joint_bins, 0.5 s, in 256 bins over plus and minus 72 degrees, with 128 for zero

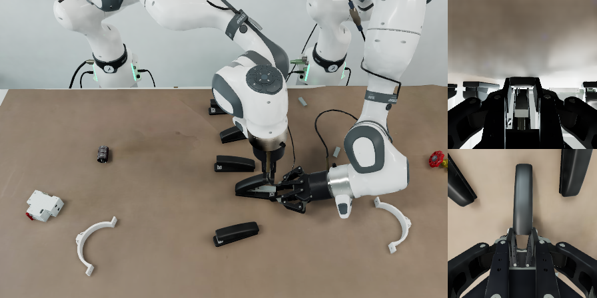R joints 41 39 -1 -73 7 120 135, 570 112 103, 3 13 -99, -99 13 -2, 27. L joints -4 33 -8 -108 -64 116 -45, 574 135 14, -13 -84 -53, 99 -14 -1, 29. Camera 1038 -34 891, -58 3 -81, 3 100 2

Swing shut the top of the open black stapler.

129 134 128 132 128 130 129 1 128 128 128 128 128 128 128 0
